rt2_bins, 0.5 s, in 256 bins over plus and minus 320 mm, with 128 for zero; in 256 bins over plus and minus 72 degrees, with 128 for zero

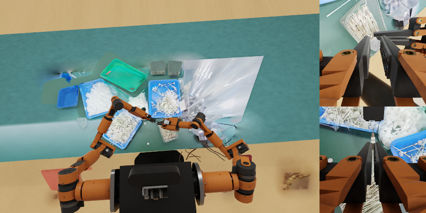R 372 -21 162, 25 66 -71, 94 -35 0, 3. L 389 21 190, -26 -65 -71, -25 -67 70, 13. Camera 76 -26 1447, 31 -1 -95, -6 -100 -1

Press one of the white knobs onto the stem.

0 128 128 128 128 128 128 255 128 128 128 128 128 128 234
